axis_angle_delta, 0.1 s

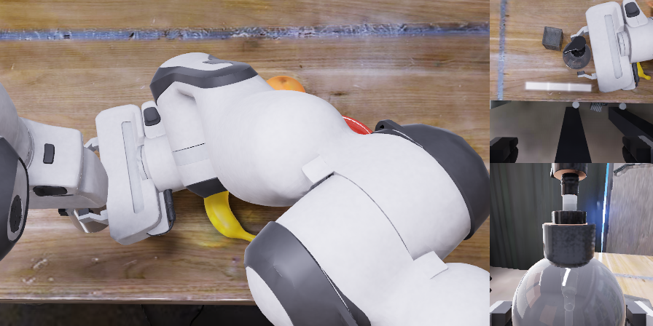R 440 239 108, -18 95 -25, 98 18 0, 78. L 328 258 313, 0 0 -100, 1 -100 0, 78. Camera 9 11 1140, 41 0 -91, -1 -100 0

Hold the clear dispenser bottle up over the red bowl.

right position: 0.1 0.2 -0.1; rotation: -0.68 -0.07 -0.73 1.0
